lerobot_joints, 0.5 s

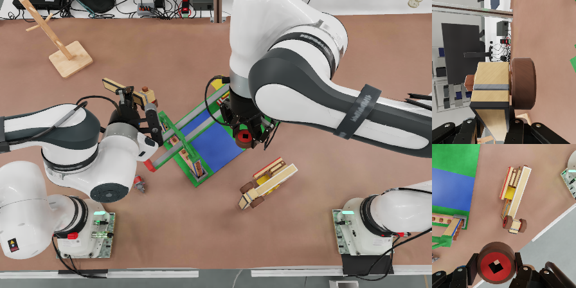R joints 12 -10 47 -102 20 86 98, 156 -54 431, -27 -4 -96, -59 -78 20, 52. L joints -70 -44 0 -163 73 113 -21, 322 270 373, 89 11 -44, -44 -4 -90, 32. Camera -87 15 1036, 35 1 -94, -1 -100 -1
{"right_j1.pos": 12.4, "right_j2.pos": -10.4, "right_j3.pos": 47.0, "right_j4.pos": -101.6, "right_j5.pos": 19.5, "right_j6.pos": 86.2, "right_j7.pos": 98.1, "right_grip.pos": 59, "left_j1.pos": -69.6, "left_j2.pos": -43.6, "left_j3.pos": -0.5, "left_j4.pos": -163.0, "left_j5.pos": 72.7, "left_j6.pos": 113.4, "left_j7.pos": -20.9, "left_grip.pos": 37}

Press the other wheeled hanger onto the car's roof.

{"right_j1.pos": 8.6, "right_j2.pos": -3.1, "right_j3.pos": 46.1, "right_j4.pos": -92.4, "right_j5.pos": 16.8, "right_j6.pos": 81.2, "right_j7.pos": 106.9, "right_grip.pos": 14, "left_j1.pos": -70.4, "left_j2.pos": -26.2, "left_j3.pos": -6.7, "left_j4.pos": -150.1, "left_j5.pos": 74.0, "left_j6.pos": 109.5, "left_j7.pos": -27.7, "left_grip.pos": 1}
